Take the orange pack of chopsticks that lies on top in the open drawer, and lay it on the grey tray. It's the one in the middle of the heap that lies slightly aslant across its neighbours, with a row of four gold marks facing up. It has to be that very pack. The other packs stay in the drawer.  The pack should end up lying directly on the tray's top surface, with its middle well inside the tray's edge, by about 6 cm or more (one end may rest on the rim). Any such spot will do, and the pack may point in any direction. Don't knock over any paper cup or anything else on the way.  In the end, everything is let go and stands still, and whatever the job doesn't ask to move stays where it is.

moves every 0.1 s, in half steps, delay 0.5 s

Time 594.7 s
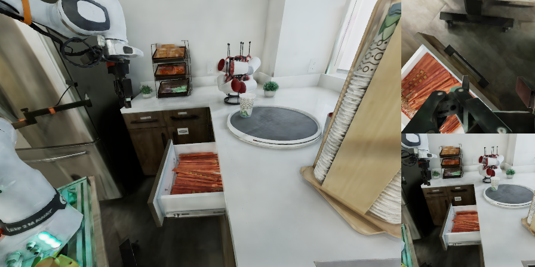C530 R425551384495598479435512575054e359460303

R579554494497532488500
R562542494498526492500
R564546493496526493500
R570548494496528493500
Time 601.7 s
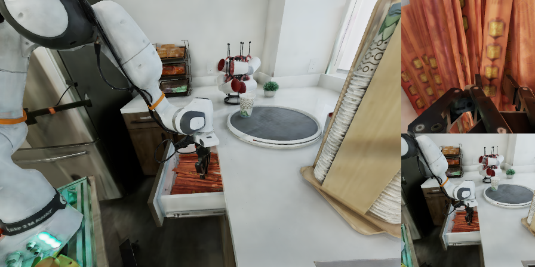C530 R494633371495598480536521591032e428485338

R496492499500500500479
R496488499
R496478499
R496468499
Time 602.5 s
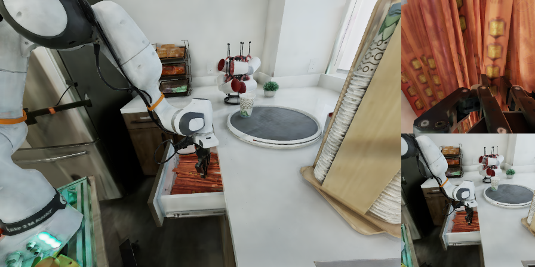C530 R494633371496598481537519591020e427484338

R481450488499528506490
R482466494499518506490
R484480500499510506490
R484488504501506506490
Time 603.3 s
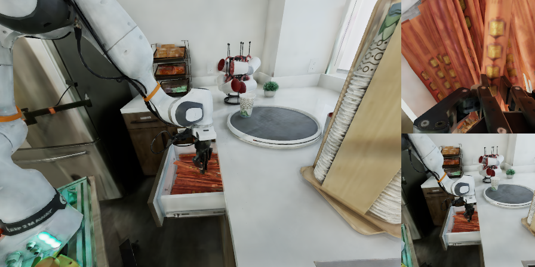C530 R494623368496598481552519584020e422478335

R499494504
R505498503
R507500503
R506502501
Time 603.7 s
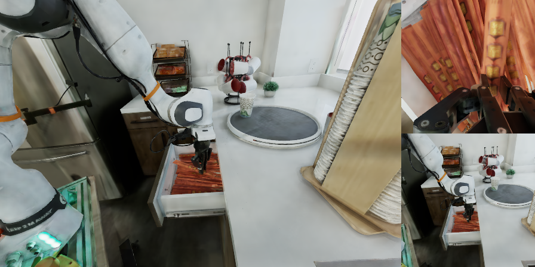C530 R492622368493598481553520582020e422478335

R504504501
R504506501
R502506500
R502506500
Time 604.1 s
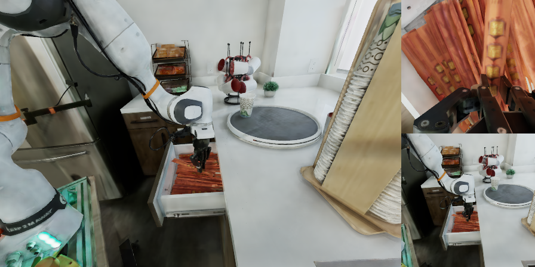C530 R492621369492598481553520582020e421477335

R502506500
R502506500
R504504499
R504504499
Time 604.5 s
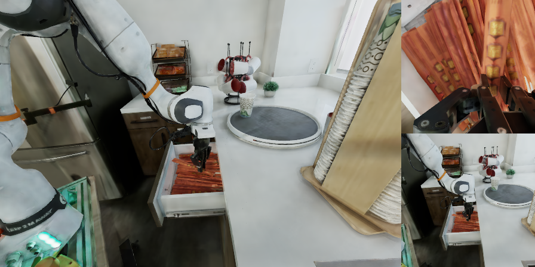C530 R492621369492598481552520583020e421477335

R502502500
hold
hold
hold
R498486499505510497490
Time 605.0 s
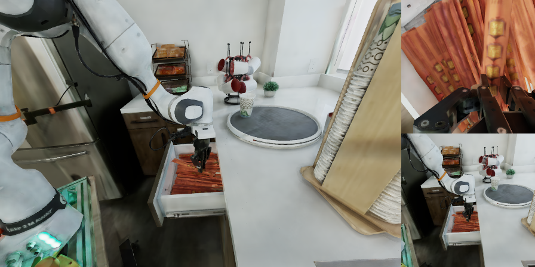C530 R492622369492598481552521583020e421478335

R495474495511518493490
R494436491514528490490
R489402486516534488490
R485364487515530486490
R479340489515524484490
R475328489513516485490
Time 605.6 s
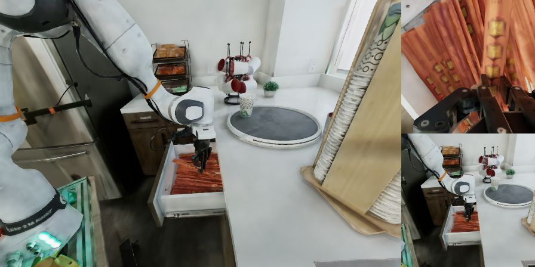C530 R492621369491598482555520581020e420477334

R473324492511510487490
R501344506512508489490
R533366519514508489490
R558418527512506491490
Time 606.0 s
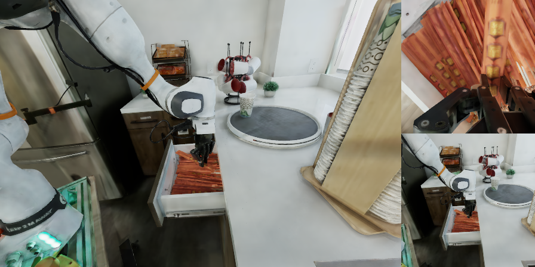C530 R495604368495600492566509575020e412470329

R574460534509506494490
R583490538507504494490
R567508531503504497490
R574514534505504497490
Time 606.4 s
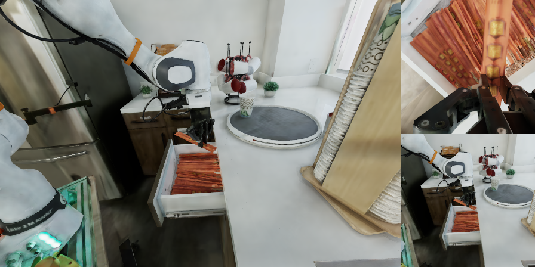C530 R497582370501600499569500572020e402464324

R581512538507504496490
R592508542507506494490
R578506535507504494490
R581508538507504494490
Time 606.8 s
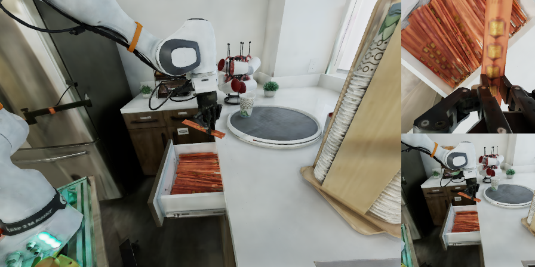C530 R507576375506600503570494571020e403465324

R585508539506504492490
R595508545508506492490
R579508537506504492490
R583510538506506492490
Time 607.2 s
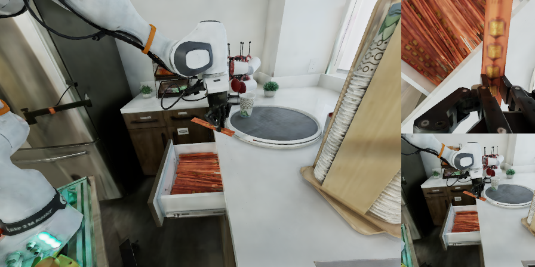C530 R518577380508600506572490569020e412469328

R588508541506506492490
R597506547508506492490
R581506538506506492490
R583508540507506494490
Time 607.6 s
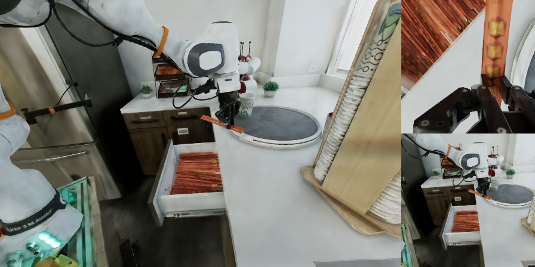C530 R528577385510599509572486568020e418474330

R586510541507506494490
R595508545509508494490
R577508537505506495490
R579512539505508495490
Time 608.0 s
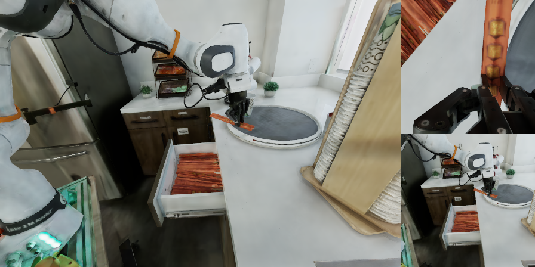C530 R539577390514598512573481566020e425480333

R584514542507508494490
R591514546507508494490
R570514537505508497490
R563530532503508497490
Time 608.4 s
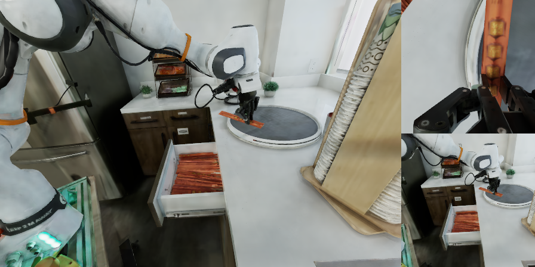C530 R550578395518597516573476564020e432488336

R556542528502510500490
R552546527502510500490
R540536521502510500490
R528534516502508500490
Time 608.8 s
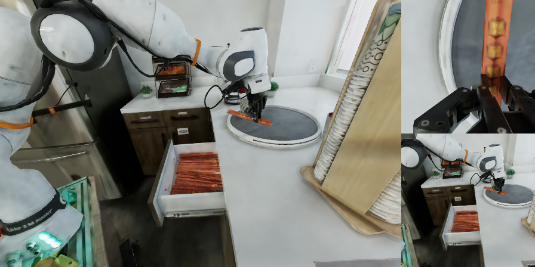C530 R562580400521596518572472563020e439499339

R517532510500508500490
R508528508500508500490
R504526507500508500490
R503522505500508500490
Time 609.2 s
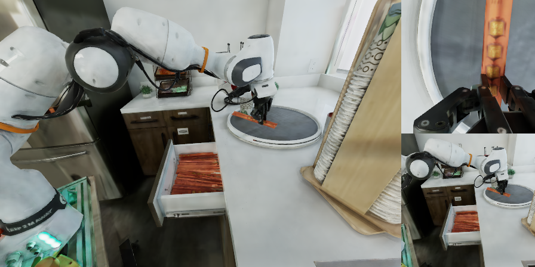C530 R567585403521596519573472562020e443508341

R504514507500506500490
R506514507501506498490
R506516507501506498490
R506518507501506498490
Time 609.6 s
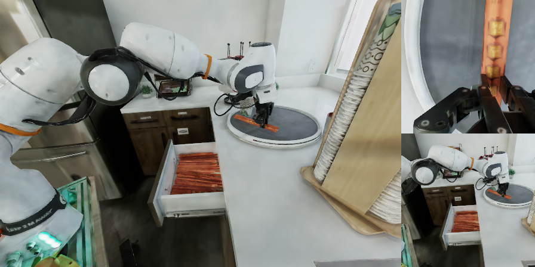C530 R568590403521596519573472562020e445514342

R506516507501506498490
R508512506501506498490
R508508508501506496490
R510504508501506496490
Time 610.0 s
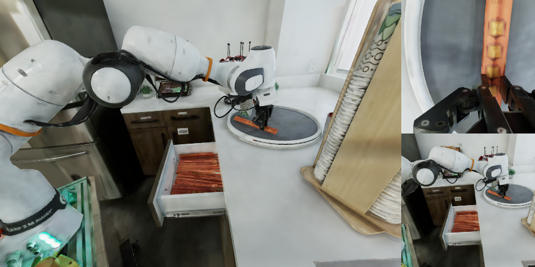C530 R568592403520596519573473562020e445515342

R510502508501506496490
R510502508501506496490
R508502508501506496490
R508504506501506498490
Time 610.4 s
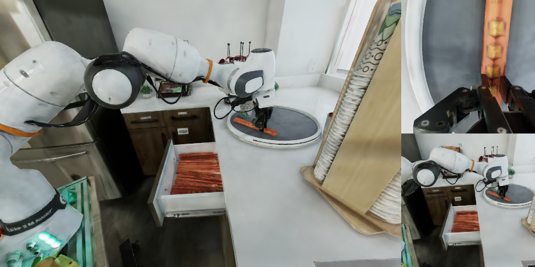C530 R568594403520596518574473562020e446516342

R504502507
R503502505
R501500504
hold
hold
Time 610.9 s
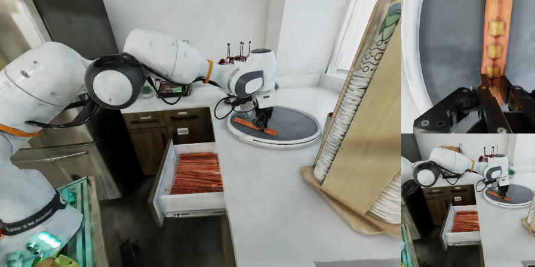C530 R569594403521596519574472561020e446516342

R501500496
R501500496
hold
hold
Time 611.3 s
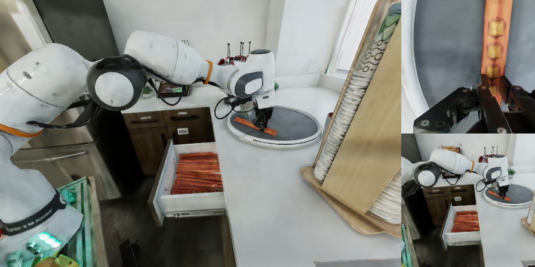C530 R569594405521596519575471560020e446517343

hold
hold
R498500499500500500537
R498498499500500500537
R498496499500500500536
